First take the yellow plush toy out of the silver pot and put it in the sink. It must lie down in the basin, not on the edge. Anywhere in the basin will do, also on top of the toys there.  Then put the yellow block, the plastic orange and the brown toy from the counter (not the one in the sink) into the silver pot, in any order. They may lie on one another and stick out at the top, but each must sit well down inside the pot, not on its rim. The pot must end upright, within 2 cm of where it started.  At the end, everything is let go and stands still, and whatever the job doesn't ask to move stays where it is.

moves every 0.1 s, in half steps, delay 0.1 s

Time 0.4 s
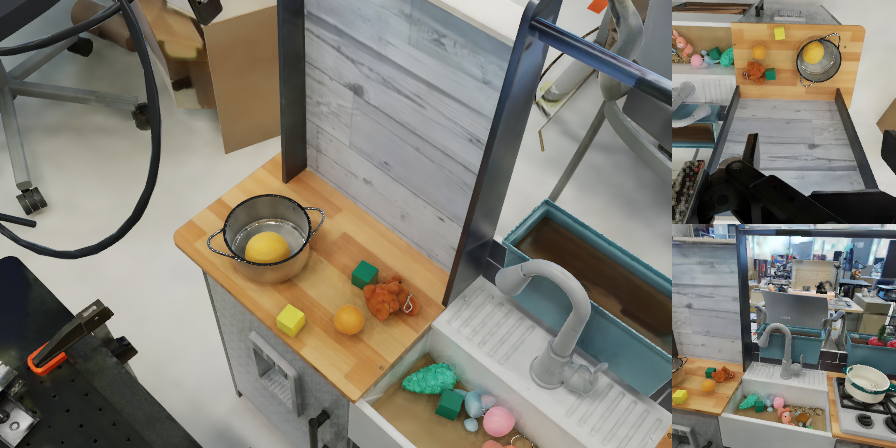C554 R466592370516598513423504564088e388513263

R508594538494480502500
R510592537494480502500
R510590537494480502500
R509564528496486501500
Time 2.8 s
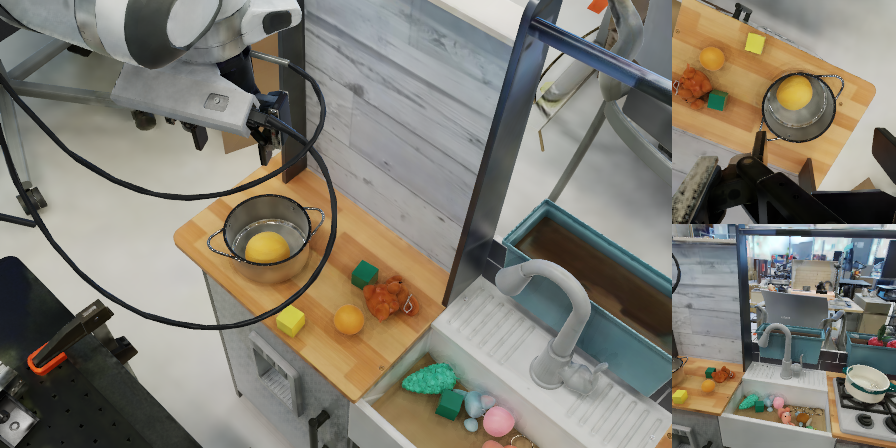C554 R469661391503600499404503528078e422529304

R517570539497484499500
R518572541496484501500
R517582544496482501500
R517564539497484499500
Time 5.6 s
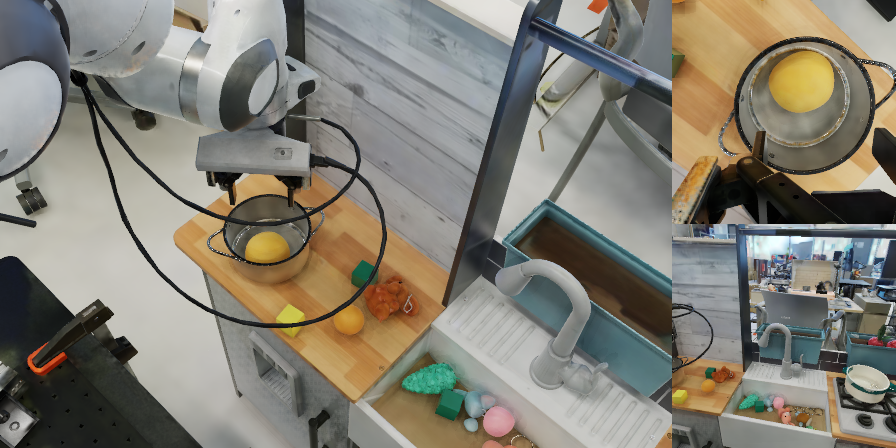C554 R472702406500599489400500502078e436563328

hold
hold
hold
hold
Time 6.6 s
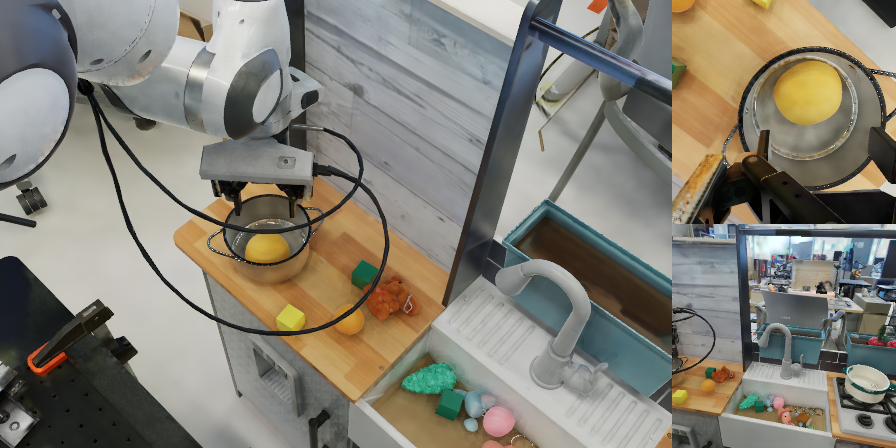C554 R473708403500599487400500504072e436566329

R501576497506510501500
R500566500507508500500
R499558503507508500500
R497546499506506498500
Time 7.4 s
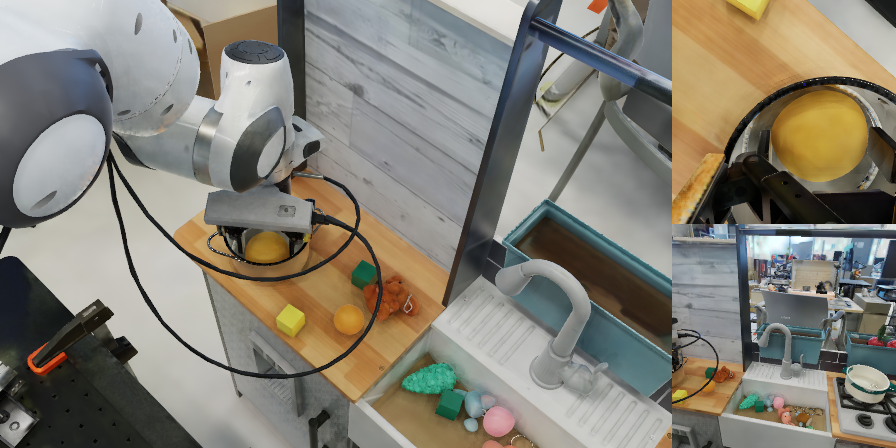C554 R473723399499599487400499506072e438575331

R501502509506506498500
R501502509506506498500
R500502507506506498500
R499502506504506499460
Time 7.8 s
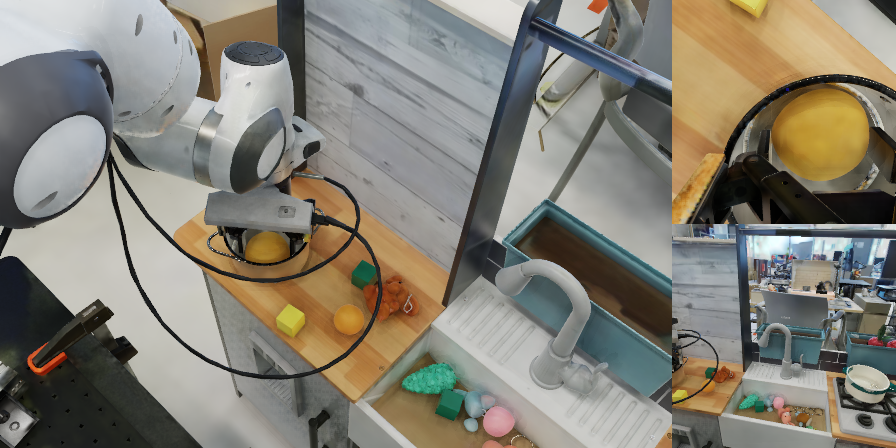C554 R473723400499599488400500507072e438576331

R498502501503504501460
R496502498503502501460
R498500497500500500460
R497500495500500500460
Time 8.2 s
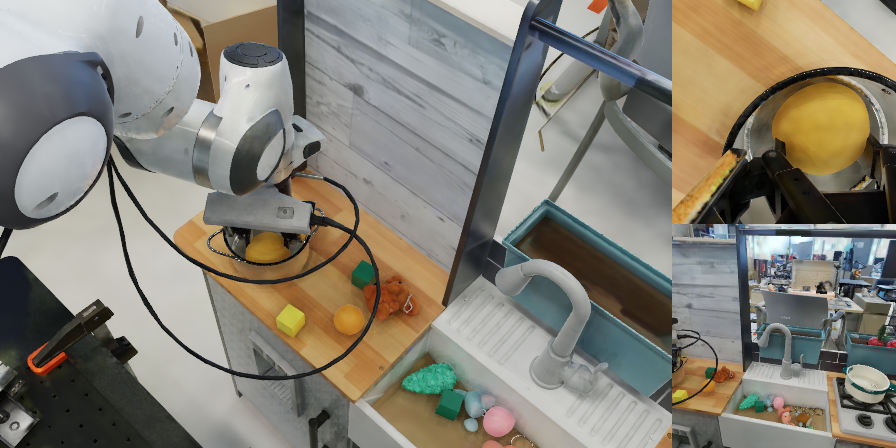C554 R473723401500599490400500508053e438576331

R497498495500500500460
R498498497500500500460
R498498497
R498498497
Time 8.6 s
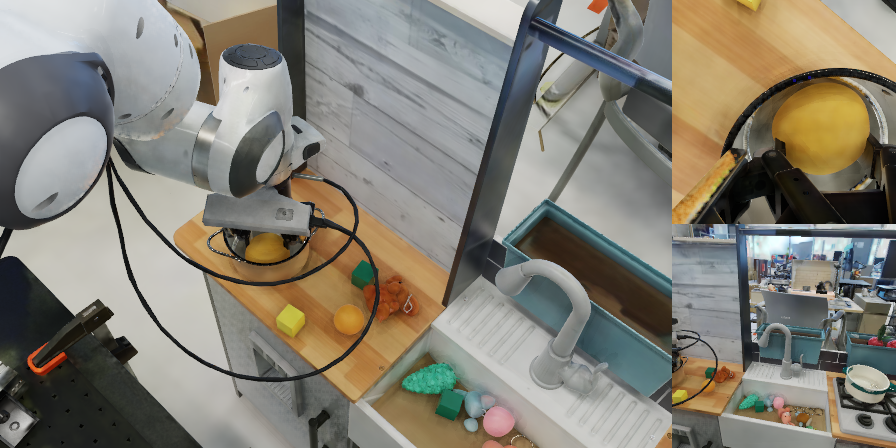C554 R473723401500599490400500508053e438576331

R498498497
R498498497
R497482495
R494468494
R493442497
R494420502
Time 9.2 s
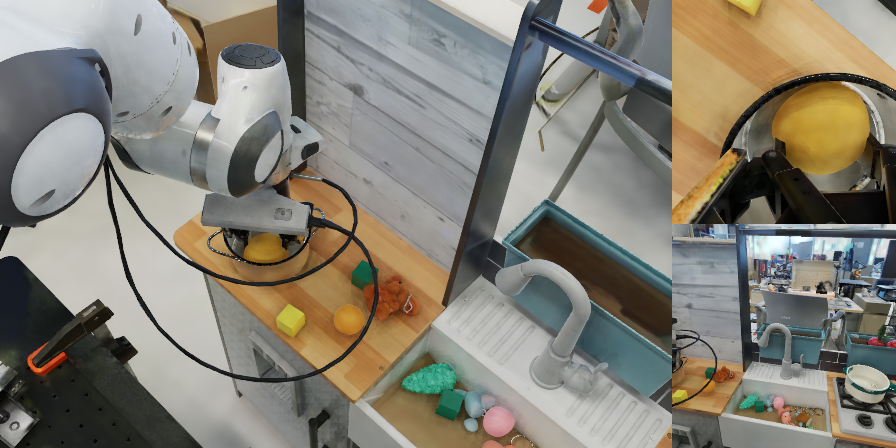C554 R472722400500599490400500508053e438573331

R494400502
R491390497
R487400492
R487414487496500505490
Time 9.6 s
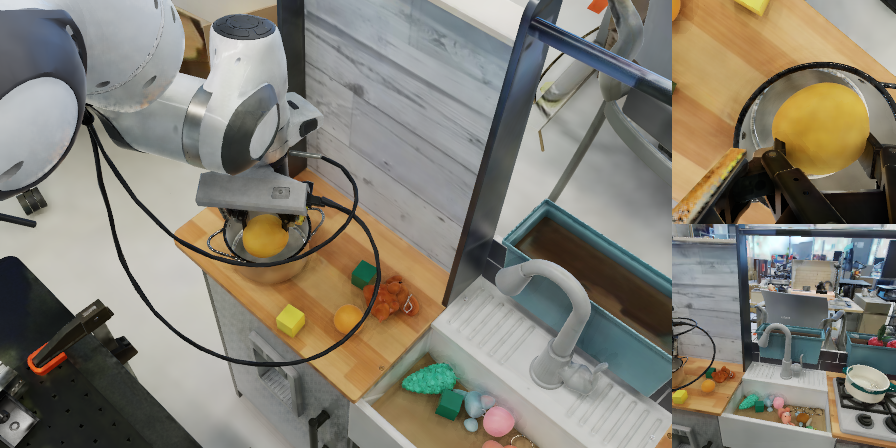C554 R473709401501600491400502508053e436565328

R487442487496502505490
R488466489496502505490
R488482493496502505490
R489490498496502505490
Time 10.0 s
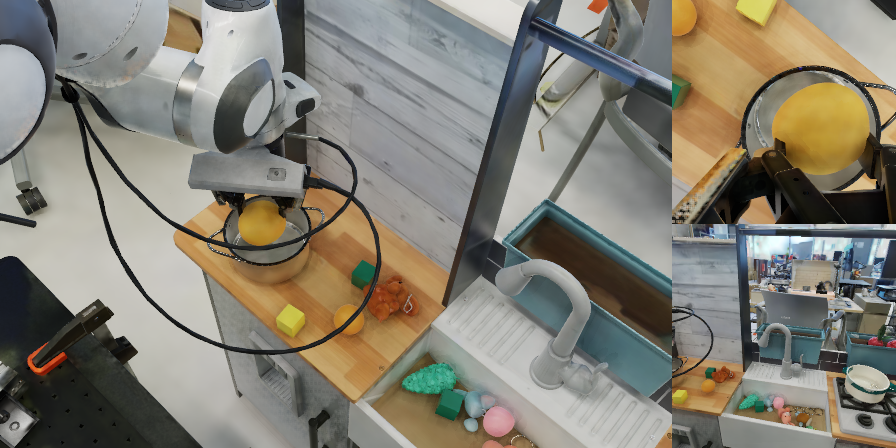C554 R472703400501600490400502508053e435559326

R490490499
R492488503
R495488503
R499490506
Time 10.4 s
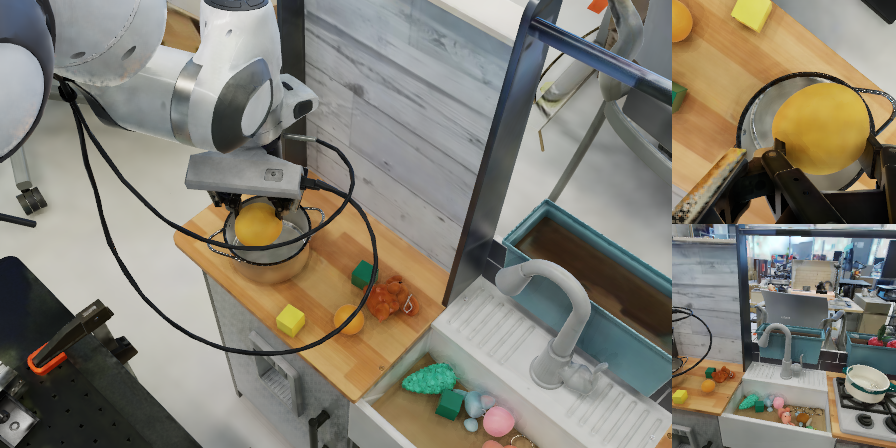C554 R471702399500599489400501508053e435559326

R501494504
R501498504
R502502503
R502504503
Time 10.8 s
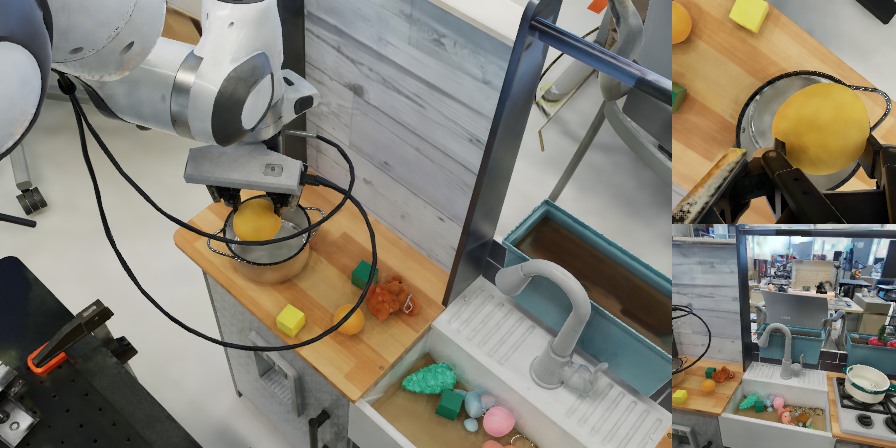C554 R471701399499599489400500509053e435558326

R501504502
R501504502
R501506502
R501506502
R501506502
R501504502
R501504502
R501504502
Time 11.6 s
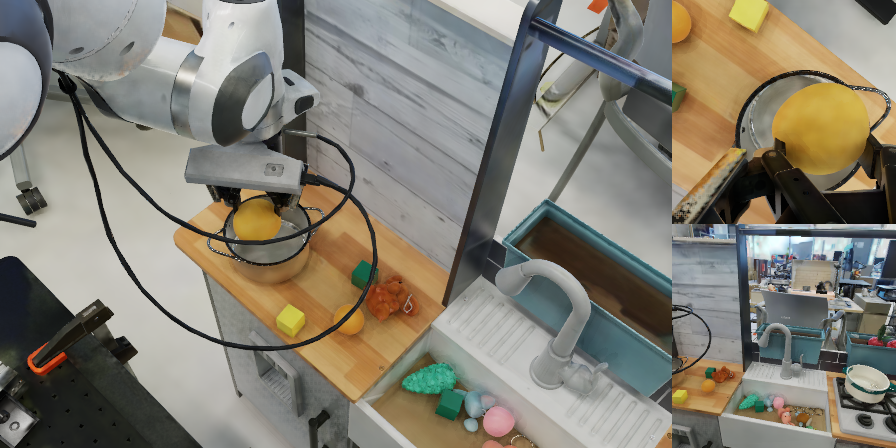C554 R471701399499599489400500509053e435558326

hold
hold
hold
hold
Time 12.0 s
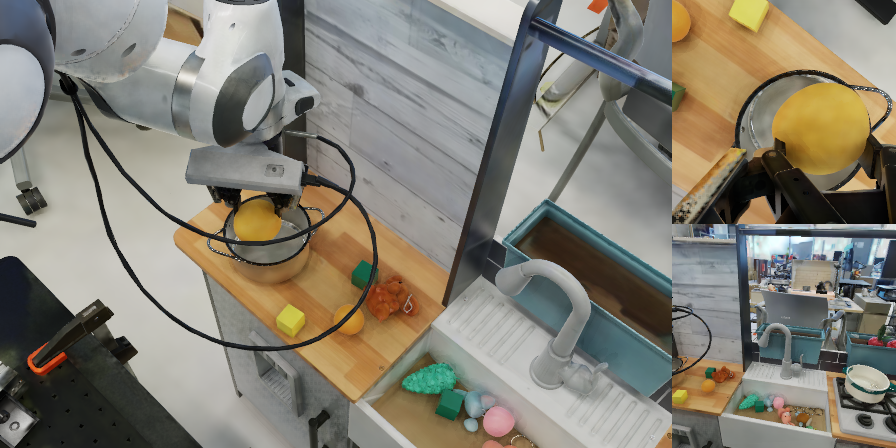C554 R471702400499599489400500509053e436559326

hold
R519500485503502501490
R537500468504506499490
R556500450506508498490
R567500438506512498490
R567498431508512497490
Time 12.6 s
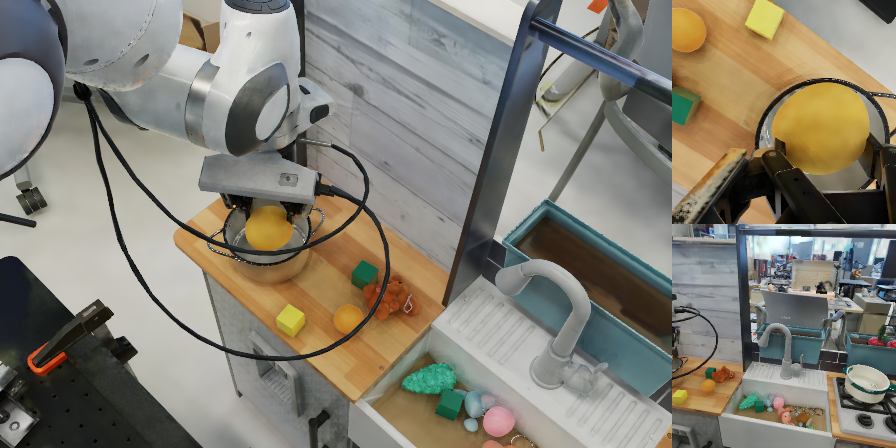C554 R478703395498599490401500513053e439559323

R566494429508512497490
R563492429507512496490
R562488427507512496490
R539484447505508497490
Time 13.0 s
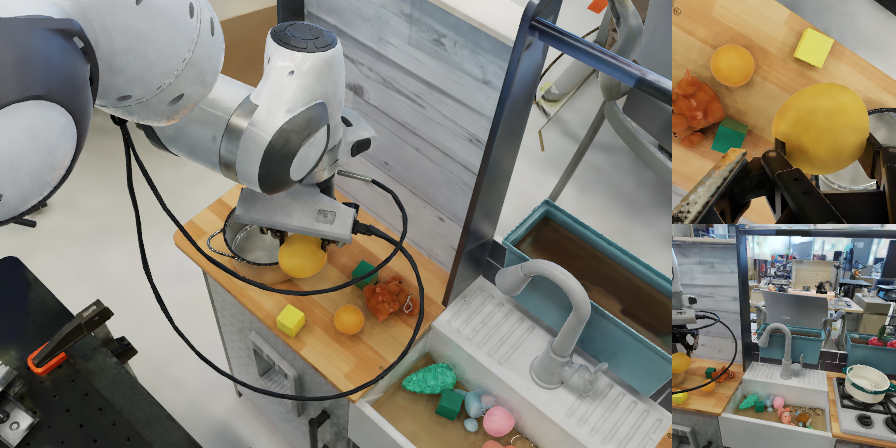C554 R490704385498600493402500519053e444558319

R538484446507508496490
R541484443507508496490
R552484434507510496490
R539484447505508497490
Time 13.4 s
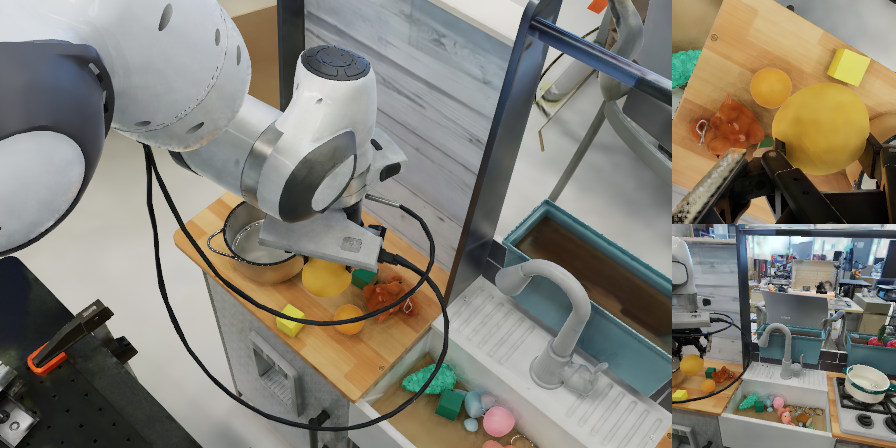C554 R498704378498600495403500524053e447558315

R543486445505508497490
R544486444507510496490
R551486437507512496490
R538486448505508497490
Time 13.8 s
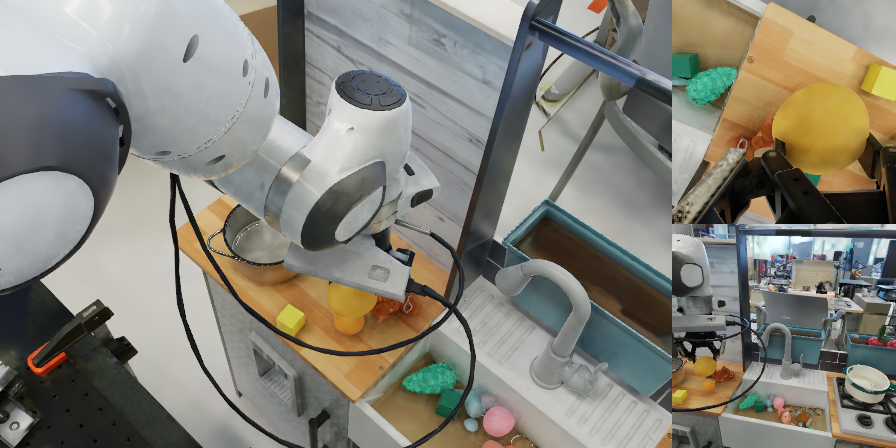C554 R507704370499600497404500529053e450557310

R543486445505508497490
R545486446507508496490
R554486440507510496490
R540488452506508494490
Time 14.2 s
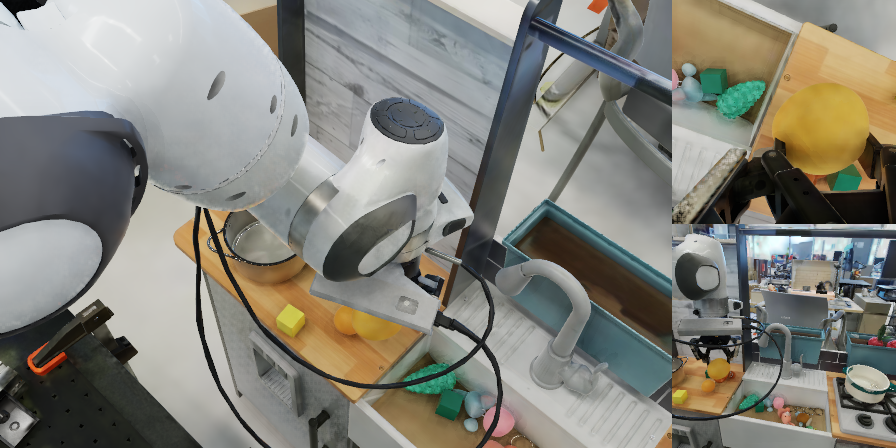C554 R515704362499600499406499534053e454557306

R544492451504508495490
R547498452507510496490
R555502446507510496490
R563520443507512496490
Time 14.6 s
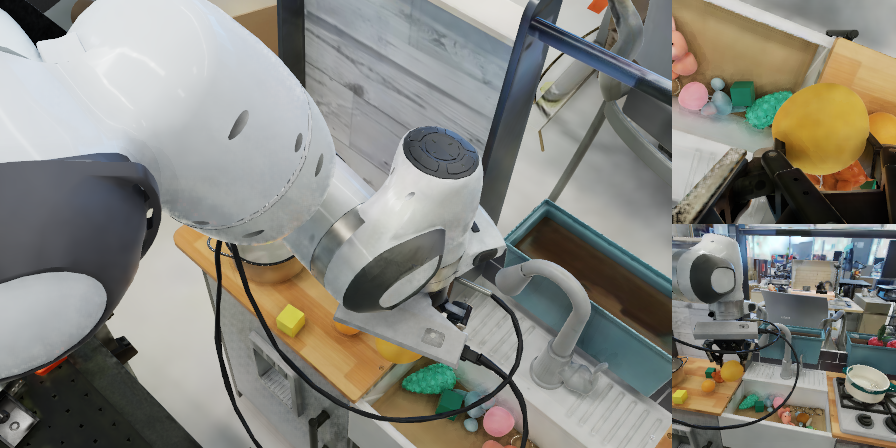C554 R522703354500600501408499539053e457558301

R565538447507510496490
R560552457507510496490
R550572471506508494490
R541586482504506495490
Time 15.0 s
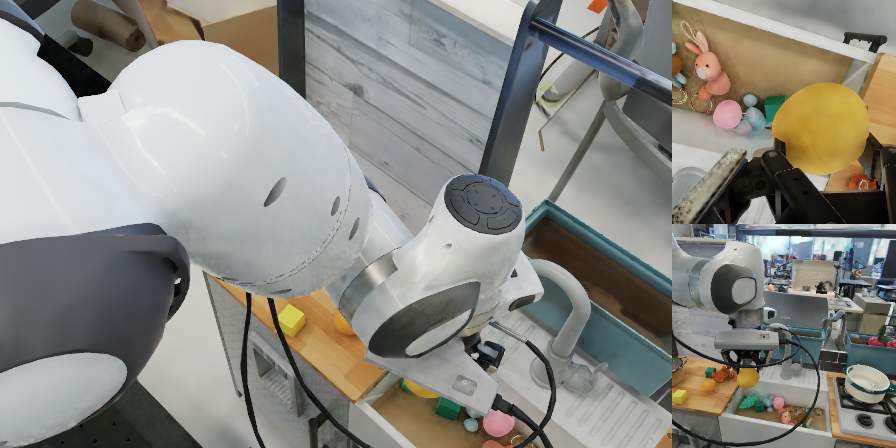C554 R531709344500600503410499544053e461563298

R532584490504504495490
R526590499504502495490
R523594502
R519584504
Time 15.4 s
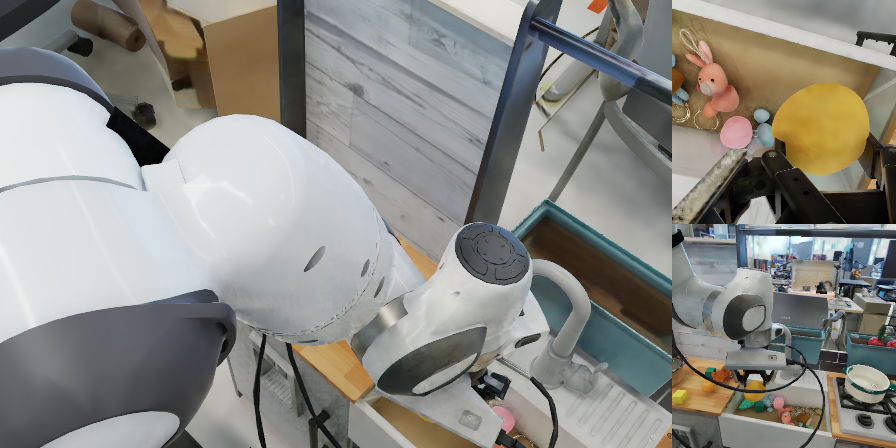C554 R533722342500600504411498546053e465573297

R518586505
R518580505
R518574505
R518558505501500494490
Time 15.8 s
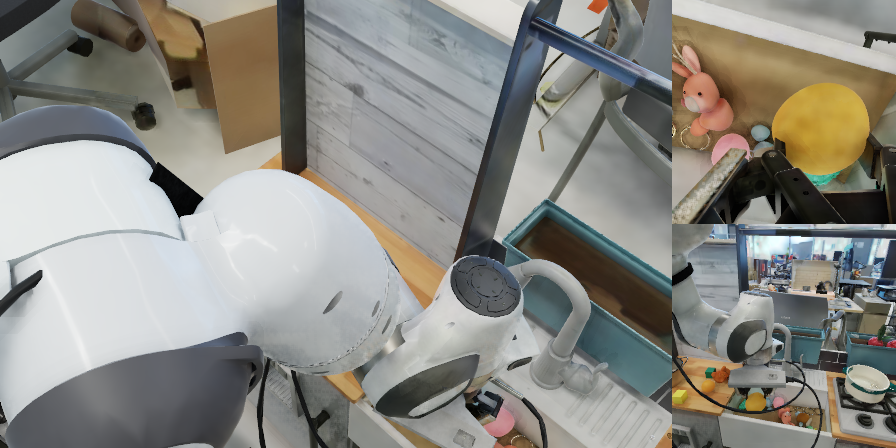C554 R533733342500600504411498546053e467583298

R518548505501500494490
R518540505500498493490
R515534504500498493490
R512530504500498493490
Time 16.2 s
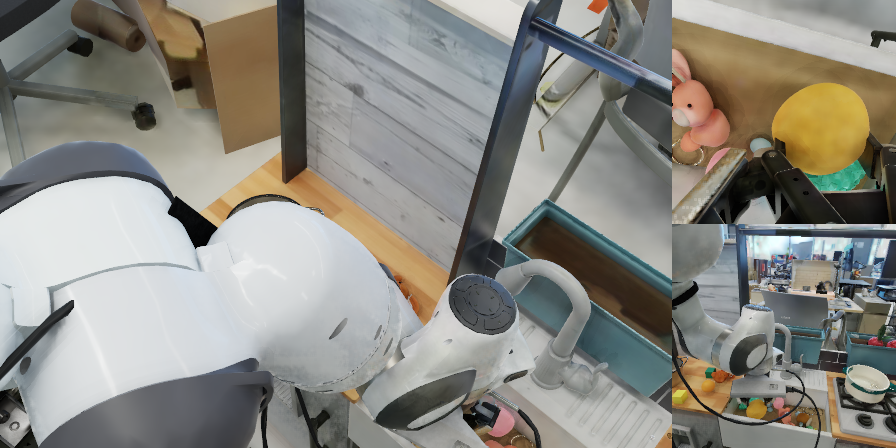C554 R534740342500600504411498546053e468590298

R511526502500498493490
R509524503500498493490
R509522503500498493490
R508522502498498494490
